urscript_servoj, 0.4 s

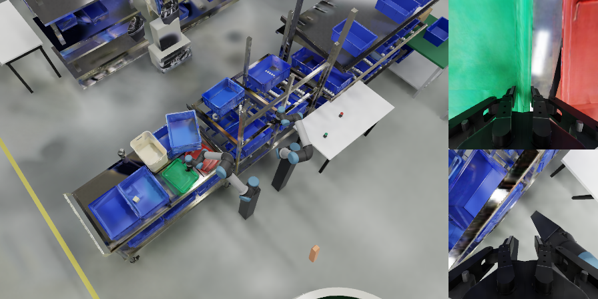R joints -205 -123 114 -80 -90 24, 281 -281 880, -3 1 -100, -75 -66 1, 38. L joints -160 -50 88 -128 -90 12, 596 663 551, 0 0 -100, 15 -99 0, 24. Camera -705 1328 3835, 34 -30 -89, -65 -76 1
servoj([-3.5699, -2.1493, 1.9966, -1.3906, -1.5687, 0.4221]) # right
rq_move(140) # right
servoj([-2.7878, -0.8640, 1.5294, -2.2359, -1.5689, 0.2023]) # left
rq_move(182) # left

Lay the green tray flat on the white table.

servoj([-3.5773, -2.1697, 1.9278, -1.2632, -1.5523, 0.5025]) # right
rq_move(141) # right
servoj([-2.7785, -0.9094, 1.5355, -2.1980, -1.5690, 0.2112]) # left
rq_move(254) # left
